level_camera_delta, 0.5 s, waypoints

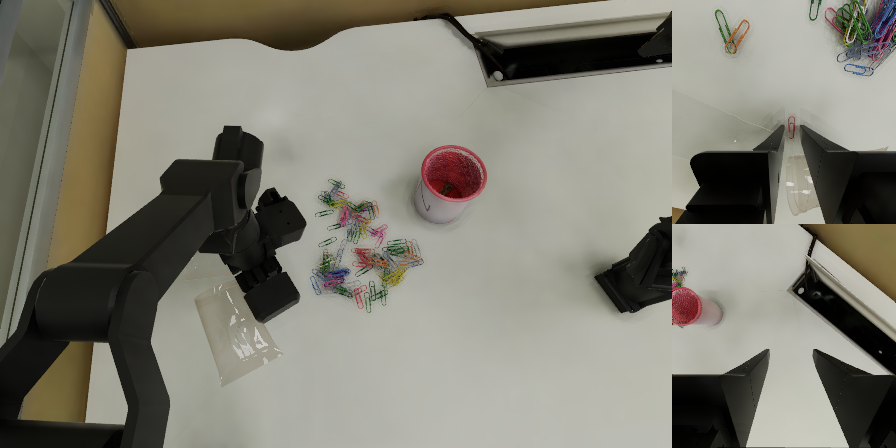R 412 382 421, -26 94 21, 68 3 73, 50. L -122 578 174, 0 100 -2, 54 -2 -84, 17. Camera 598, 0 92 39, 100 0 0

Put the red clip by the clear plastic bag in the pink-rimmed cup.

R500500500500500500499 L500508500500500500501
